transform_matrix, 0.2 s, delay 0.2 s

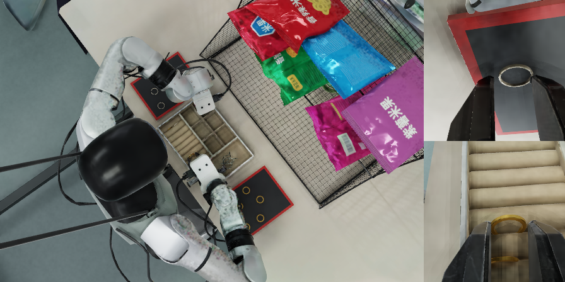R 150 -6 28, 5 85 -52, 100 -6 0, 18. L 272 174 17, 7 37 -93, -98 20 0, 18. Camera 74 -173 1220, 12 15 -98, 79 -61 0
right matrix: 0.033 0.998 0.049 0.150 0.519 -0.059 0.853 -0.006 0.854 -0.003 -0.520 0.028; gripper: 0.018
left matrix: -0.189 -0.979 0.073 0.272 -0.908 0.203 0.367 0.174 -0.374 0.003 -0.927 0.017; gripper: 0.018

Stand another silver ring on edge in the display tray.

right matrix: 0.038 0.998 0.048 0.150 0.516 -0.061 0.855 -0.005 0.856 -0.008 -0.517 0.027; gripper: 0.031
left matrix: -0.194 -0.979 0.065 0.272 -0.908 0.204 0.366 0.175 -0.371 0.012 -0.928 0.020; gripper: 0.013
